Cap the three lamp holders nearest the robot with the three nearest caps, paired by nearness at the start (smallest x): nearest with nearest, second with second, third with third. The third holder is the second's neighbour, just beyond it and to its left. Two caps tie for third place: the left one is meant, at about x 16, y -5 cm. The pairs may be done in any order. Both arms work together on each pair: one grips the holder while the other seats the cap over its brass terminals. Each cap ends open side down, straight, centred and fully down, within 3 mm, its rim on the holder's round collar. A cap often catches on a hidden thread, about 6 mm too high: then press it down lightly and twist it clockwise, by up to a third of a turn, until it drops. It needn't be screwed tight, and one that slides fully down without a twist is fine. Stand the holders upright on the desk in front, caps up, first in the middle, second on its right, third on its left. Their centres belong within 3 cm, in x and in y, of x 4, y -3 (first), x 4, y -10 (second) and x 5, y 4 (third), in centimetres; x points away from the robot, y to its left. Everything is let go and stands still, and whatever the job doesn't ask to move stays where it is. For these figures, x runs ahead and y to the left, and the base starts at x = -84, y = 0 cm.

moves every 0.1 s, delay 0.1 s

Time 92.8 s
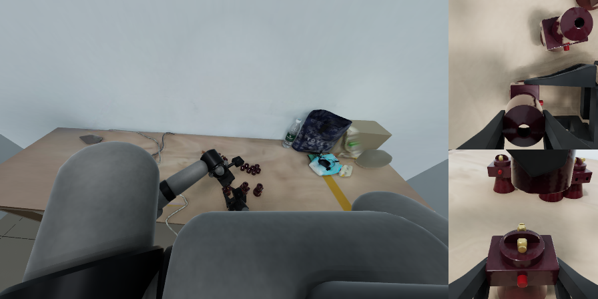C546 R502667336448517584585501552047e559610232 L504648337530594516551498414028e433586275

L495499495502504501500
L497499496501503500500
L499501500
L501502501
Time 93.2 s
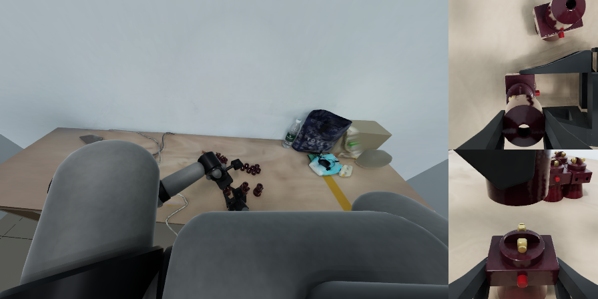C546 R502667336448517584585501552047e559610232 L503648335530594516549499413028e430583275

L501504501
L500505501
L500503500
hold
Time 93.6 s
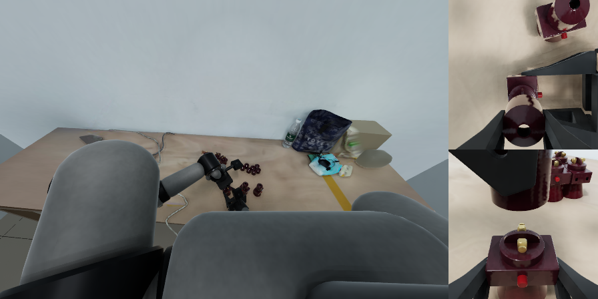C546 R502667336448517584585501552047e559610232 L502650335530594516548499412028e430583275

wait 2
L501501501
L502503502
L501505501
L502505501
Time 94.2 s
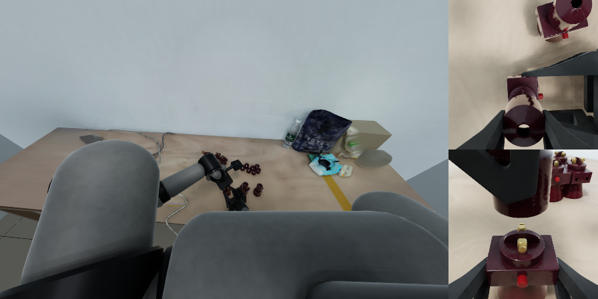C546 R502667336448517584585501552047e559610232 L503651336530594516548500412028e431584275

L501505500
L501505499
L501505499
L501505499
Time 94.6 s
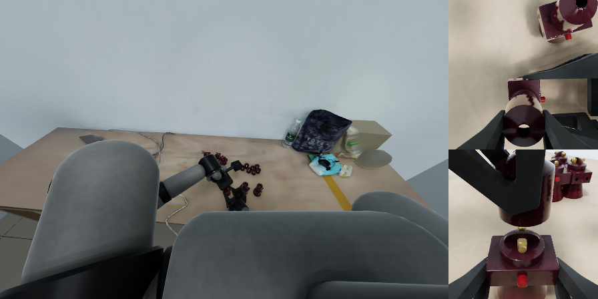C546 R502667336448517584585501552047e559610232 L503653336530594516548500412028e431584275

L501505499
L501505499
L501506498
L501506498
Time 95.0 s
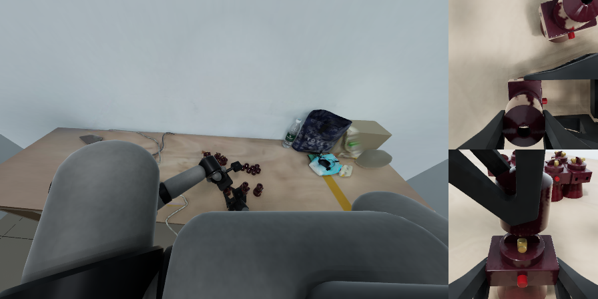C546 R502667336449518584585501552047e559610232 L503655336530594516548500412028e432585275

L501506500
L501506500
L501506500
L501505500
